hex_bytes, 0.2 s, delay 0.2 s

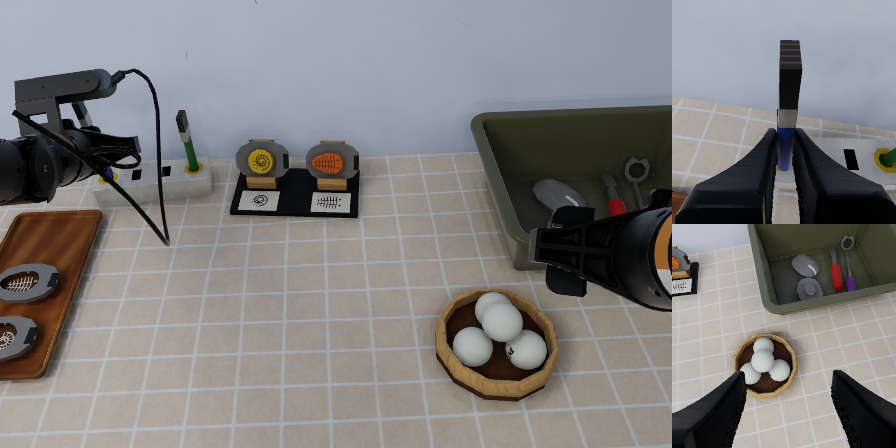R 193 306 261, 10 76 64, 99 0 -16, 65. L -314 427 561, -10 52 85, 99 -5 15, 11. Camera 525, -2 71 70, 100 2 0

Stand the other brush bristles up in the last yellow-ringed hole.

8008008008008008005657ED8008098027FC7F3FFF
